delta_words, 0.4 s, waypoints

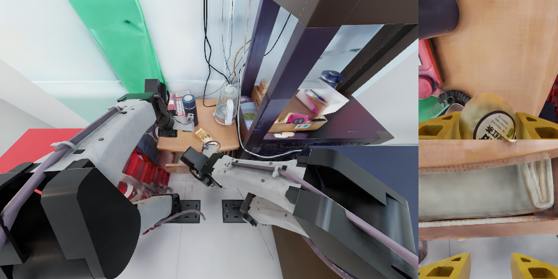R -9 540 187, -2 89 45, 100 4 -4, 28. L -160 421 316, 1 92 39, 2 39 -92, 34. Camera 914, 0 85 52, 100 1 0

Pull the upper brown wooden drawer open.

R right 8 down 14 away 43 tipnear 7 ccw 2 tipright 3 open 1 L right 0 tipaway 0 close 3
